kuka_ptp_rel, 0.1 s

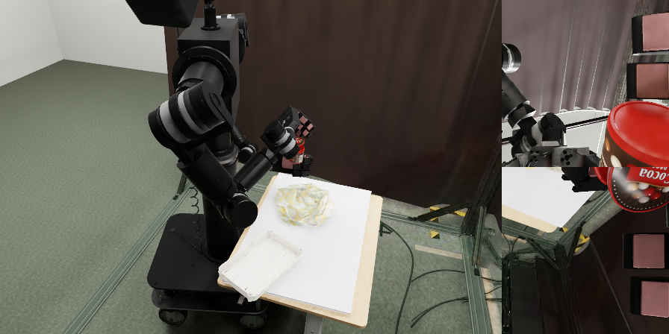R joints 121 -94 -125 -93 -98 -60 76, 396 68 390, -21 50 -84, 63 73 28, 39, tips -32 89 162, -13 154 179, -40 147 131, -36 167 106. L joints 82 94 119 32 -16 54 75, 383 83 299, 42 -13 90, -57 73 37, 41, tips -28 -96 158, -11 -163 173, -39 -155 128, -37 -173 101. Torso joints 11. Base. Camera 287 -1393 1244, -6 82 -56, 100 7 0

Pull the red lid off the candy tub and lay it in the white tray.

R: PTP_REL {A1 0.14, A2 -0.10, A3 0.06, A4 -0.15, A5 -0.13, A6 -0.06, A7 0.15}
R: GRIP(36.9)
R: SET_index({index_x 0.9, index_y -0.4, index_z -0.4})
L: GRIP(39.8)
